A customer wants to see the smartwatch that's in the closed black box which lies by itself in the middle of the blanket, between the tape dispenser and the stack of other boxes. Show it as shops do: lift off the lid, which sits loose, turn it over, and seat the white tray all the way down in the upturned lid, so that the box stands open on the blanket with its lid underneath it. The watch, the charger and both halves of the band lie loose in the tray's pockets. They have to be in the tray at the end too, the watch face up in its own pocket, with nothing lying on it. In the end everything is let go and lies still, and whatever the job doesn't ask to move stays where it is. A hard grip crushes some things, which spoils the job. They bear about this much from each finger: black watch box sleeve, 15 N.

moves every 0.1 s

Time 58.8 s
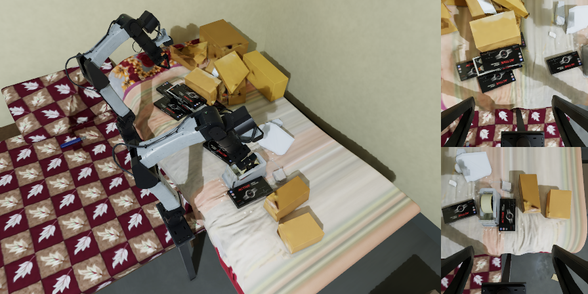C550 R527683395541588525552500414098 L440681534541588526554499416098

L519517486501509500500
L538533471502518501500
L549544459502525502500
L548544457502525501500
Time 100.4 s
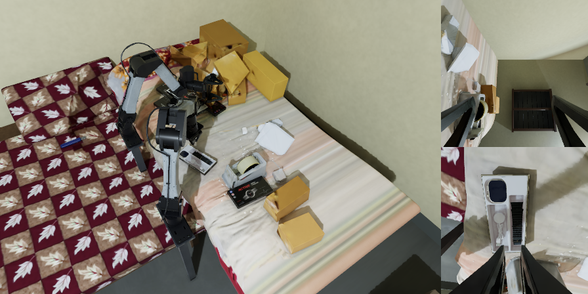C550 R473750468503600504563496577022 L508719529596502471502400501098

R504483508505500500500
R503485506505500500500
R501487505504500500500
R499492503
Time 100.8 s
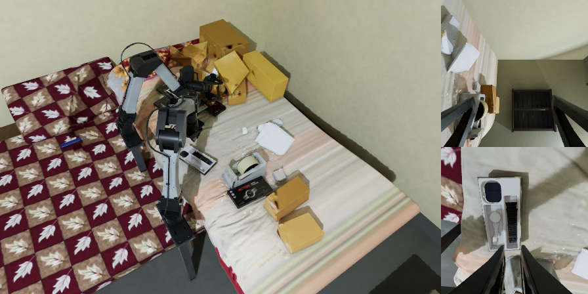C550 R474746470503600508563492577022 L508719529596502471502400501098

R499498501
hold
R499501499
R499501499
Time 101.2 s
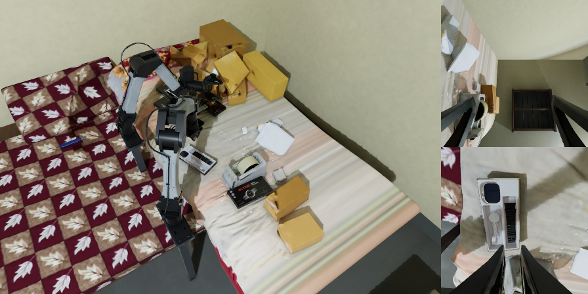C550 R474746470503600509563491577022 L508719529596502471502400501098

R499501499
hold
hold
hold
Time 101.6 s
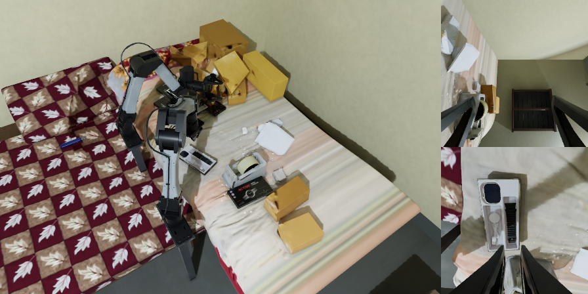C550 R474746470503600508563492577022 L508719529596502471502400501098

hold
hold
hold
hold
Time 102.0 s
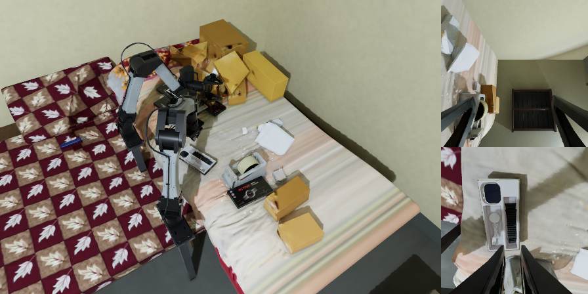C550 R474746470503600508563492577022 L508719529596502471502400501098

done
